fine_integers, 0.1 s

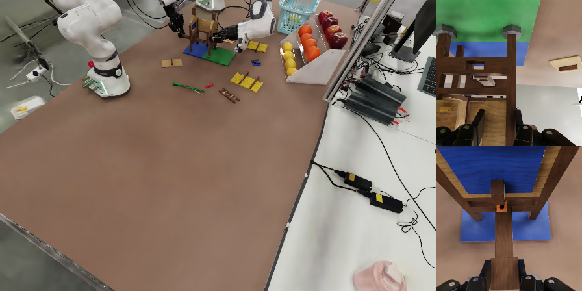R 59 -15 75, 40 4 -92, 11 -99 0, 32. L 274 -23 132, -90 -9 -42, 10 -99 0, 37. Camera 861 -1141 862, -23 53 -82, 88 47 6
5869,-1500,7484,-30532,-1708,-6378,3163,27407,-2327,13188,25958,1357,-16644,3736

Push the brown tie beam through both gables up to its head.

7153,-1282,7513,-30562,-1607,-6156,2005,27407,-2327,13188,25968,1337,-16648,2529
